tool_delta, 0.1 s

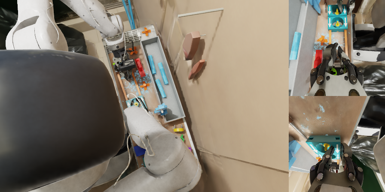R -51 1033 88, -5 99 12, -94 0 -33, 19. L -81 991 279, 26 61 -75, -94 0 -33, 0. Camera 1056, 0 98 19, 100 0 0

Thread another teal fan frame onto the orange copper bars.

R502500502501503501481 L505500493500500500500
